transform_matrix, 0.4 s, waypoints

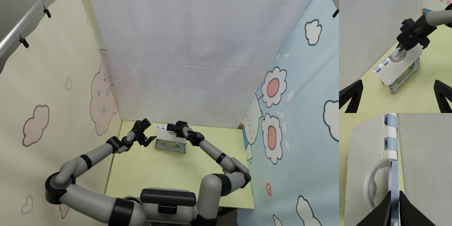R 513 -9 275, 44 54 -72, 88 -9 47, 9. L 390 126 444, 59 -60 -54, -75 -65 -9, 89. Camera -124 6 1408, 56 2 -83, 7 -100 3
right matrix: -0.189 0.876 0.444 0.513 0.839 -0.091 0.536 -0.009 0.510 0.474 -0.718 0.275; gripper: 0.009
left matrix: 0.295 -0.754 0.587 0.390 -0.463 -0.650 -0.602 0.126 0.836 -0.094 -0.541 0.444; gripper: 0.089

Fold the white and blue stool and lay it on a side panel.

right matrix: -0.347 0.867 0.357 0.526 0.790 0.066 0.610 -0.018 0.505 0.494 -0.708 0.283; gripper: 0.000
left matrix: 0.278 -0.824 0.493 0.420 -0.489 -0.563 -0.666 0.119 0.827 -0.056 -0.560 0.384
